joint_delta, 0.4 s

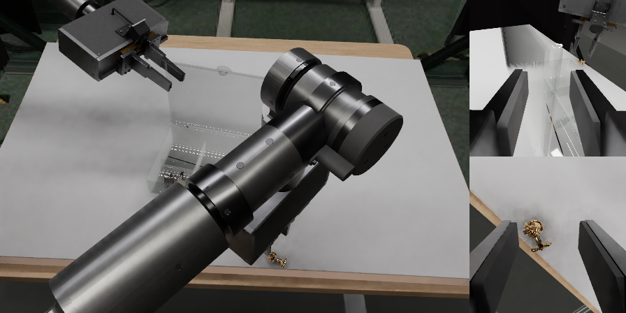R joints 154 -110 -83 -36 -13 95 -97, 589 -90 45, 8 5 -100, 94 33 9, 32. L joints -112 -53 139 -101 -96 23 55, 558 177 143, 41 -88 -25, -89 -44 8, 23. Camera 380 -334 585, 32 56 -76, 88 -48 2

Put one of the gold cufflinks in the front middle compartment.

R497502533504477503437499 L500501501497501498498499
